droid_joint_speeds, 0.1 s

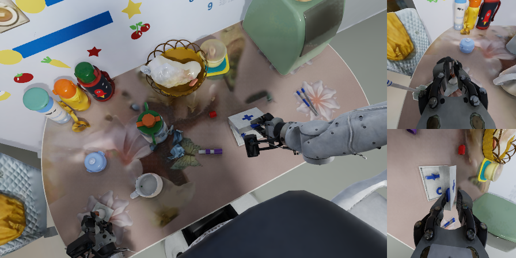R joints 75 -30 -125 -139 -62 24 20, 285 -332 116, 58 13 -80, 81 -19 56, 25. L joints 88 -25 -25 -113 11 46 54, 327 308 97, 98 6 -21, 6 -100 -1, 5. Camera 213 -20 914, 22 -14 -97, -54 -84 0

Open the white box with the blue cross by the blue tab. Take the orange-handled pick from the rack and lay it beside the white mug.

[0.11, -0.03, 0.70, 0.56, 0.97, -1.37, -0.22, 0.80, 0.00, 0.01, -0.01, 0.00, 0.02, 0.01, -0.01, 1.00]
